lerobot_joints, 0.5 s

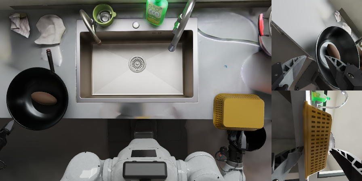R joints 23 77 -55 -85 -73 -33 -70, 88 -484 214, 99 -8 12, -12 0 99, 79. L joints 39 49 3 -94 -115 37 -29, 127 636 313, 54 0 -84, 59 -72 38, 56. Camera 286 3 1243, 1 4 -100, 0 -100 -4
{"right_j1.pos": 23.3, "right_j2.pos": 77.3, "right_j3.pos": -54.9, "right_j4.pos": -85.0, "right_j5.pos": -73.0, "right_j6.pos": -32.9, "right_j7.pos": -70.3, "right_grip.pos": 100, "left_j1.pos": 39.0, "left_j2.pos": 49.0, "left_j3.pos": 2.7, "left_j4.pos": -93.6, "left_j5.pos": -115.4, "left_j6.pos": 36.7, "left_j7.pos": -29.4, "left_grip.pos": 72}

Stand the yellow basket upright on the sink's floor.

{"right_j1.pos": 23.8, "right_j2.pos": 77.3, "right_j3.pos": -54.6, "right_j4.pos": -86.2, "right_j5.pos": -72.3, "right_j6.pos": -32.9, "right_j7.pos": -68.5, "right_grip.pos": 100, "left_j1.pos": 39.0, "left_j2.pos": 49.0, "left_j3.pos": 2.7, "left_j4.pos": -93.6, "left_j5.pos": -115.4, "left_j6.pos": 36.7, "left_j7.pos": -29.4, "left_grip.pos": 70}
